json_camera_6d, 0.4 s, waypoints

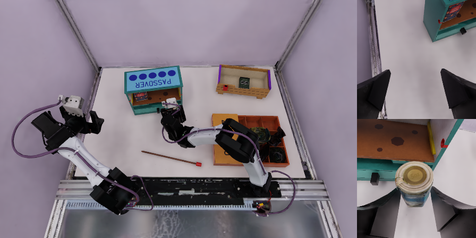R -21 -44 1001, -7 -75 66, 98 -18 -10, 54. L -369 -3 829, 20 -56 80, 98 17 -13, 90. Camera 954, -2 -49 -87
{"right": {"position": [-0.021, -0.044, 1.001], "rotation": [-0.192, -0.641, -0.743, 0.979, -0.178, -0.099], "gripper": 0.054}, "left": {"position": [-0.369, -0.003, 0.829], "rotation": [0.061, -0.809, -0.585, 0.978, 0.165, -0.127], "gripper": 0.090}}

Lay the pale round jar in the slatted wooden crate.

{"right": {"position": [0.028, -0.067, 0.951], "rotation": [-0.032, -0.606, -0.795, 0.995, -0.093, 0.031], "gripper": 0.013}, "left": {"position": [-0.369, -0.003, 0.829], "rotation": [0.064, -0.810, -0.583, 0.979, 0.165, -0.121], "gripper": 0.090}}
